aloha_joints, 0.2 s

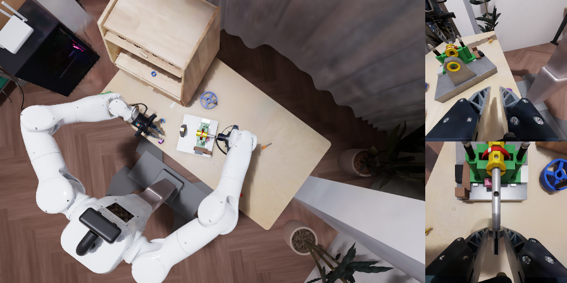R joints 13 -71 -57 -55 52 -11 60, 531 -176 99, -7 17 -98, 92 38 0, 26. L joints 9 -27 33 -90 -44 -26 -43, 340 139 72, -6 -82 -58, -98 16 -12, 15. Camera 429 -148 1280, 4 3 -100, 58 -81 0
[0.160, -0.479, 0.573, -1.571, -0.774, -0.462, -0.758, 0.17, 0.226, -1.246, -0.999, -0.954, 0.911, -0.189, 1.041, 0.30]

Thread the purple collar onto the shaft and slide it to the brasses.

[0.193, -0.466, 0.584, -1.542, -0.814, -0.489, -0.769, 0.16, 0.226, -1.246, -0.999, -0.954, 0.911, -0.189, 1.041, 0.00]
